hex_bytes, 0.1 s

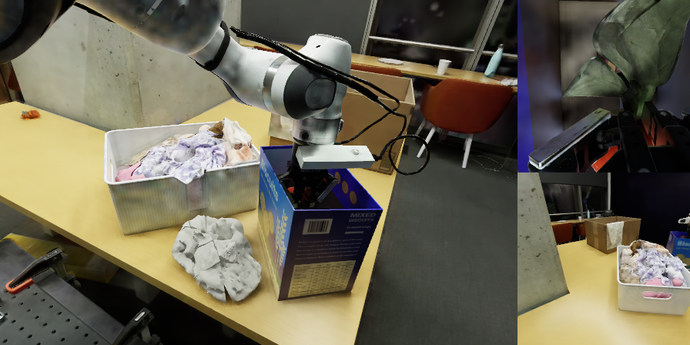R 121 410 530, -1 99 -10, -97 -4 -22, 15. Camera 542, 4 51 86, 100 -7 0

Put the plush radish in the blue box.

7F97FF8397F68027F5FEB
